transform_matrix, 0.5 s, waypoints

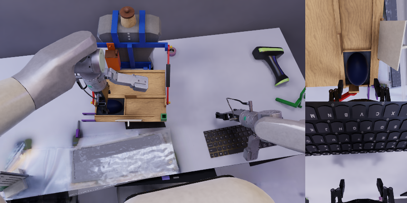R 336 -326 53, 47 3 -88, 2 100 4, 68. L 447 123 161, 2 -1 -100, -98 21 -2, 66. Camera 124 29 848, 38 -9 -92, -22 -98 0
right matrix: -0.881 0.025 0.472 0.336 0.042 0.999 0.026 -0.326 -0.471 0.042 -0.881 0.053; gripper: 0.068
left matrix: -0.211 -0.977 0.017 0.447 -0.977 0.211 -0.006 0.123 0.002 -0.018 -1.000 0.161; gripper: 0.066

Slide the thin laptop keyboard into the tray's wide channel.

right matrix: -0.875 0.031 0.484 0.318 0.034 0.999 -0.002 -0.365 -0.484 0.014 -0.875 0.034; gripper: 0.070
left matrix: -0.211 -0.977 0.018 0.447 -0.977 0.211 -0.006 0.123 0.002 -0.019 -1.000 0.161
